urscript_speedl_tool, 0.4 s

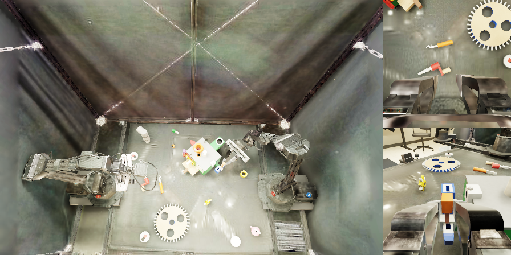R 187 1131 350, -72 25 -64, -67 -1 74, 13. L -249 976 231, 29 96 -1, -2 0 -100, 24. Camera 1250, 1 90 44, 100 -1 0

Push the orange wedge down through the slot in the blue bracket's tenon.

speedl(in_tool([-0.009, -0.004, 0.010, 0.01, 0.02, 0.03]), a=5) # right
rq_move(255) # right
speedl(in_tool([0.000, 0.000, 0.000, 0.00, 0.00, 0.00]), a=5) # left
rq_move(149) # left
